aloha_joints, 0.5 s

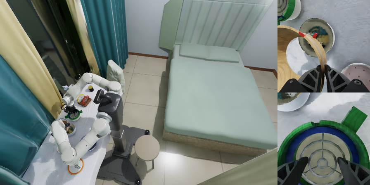R joints 12 -73 -45 -71 81 38 29, 494 -69 72, 6 17 -98, 93 -36 -1, 53. L joints 7 -29 -1 -107 5 7 -67, 448 182 166, 24 -19 -95, -74 59 -31, 3. Camera -374 658 1519, 10 -62 -78, -99 -16 0
[0.114, -0.500, -0.017, -1.866, 0.089, 0.126, -1.176, 0.04, 0.210, -1.280, -0.785, -1.244, 1.417, 0.671, 0.506, 0.64]

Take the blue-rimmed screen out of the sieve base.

[0.114, -0.500, -0.017, -1.866, 0.089, 0.126, -1.176, 0.00, 0.206, -1.284, -0.788, -1.239, 1.406, 0.664, 0.513, 0.14]
